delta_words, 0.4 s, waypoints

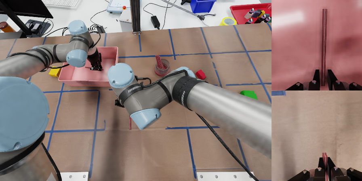R -62 625 190, 0 100 0, 100 0 2, 7. L -275 688 475, 0 100 0, 19 0 98, 15. Camera 704, -5 91 41, 100 5 0

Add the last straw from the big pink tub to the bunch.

R right 48 up 2 near 2 close 4 L tipaway 0 close 12
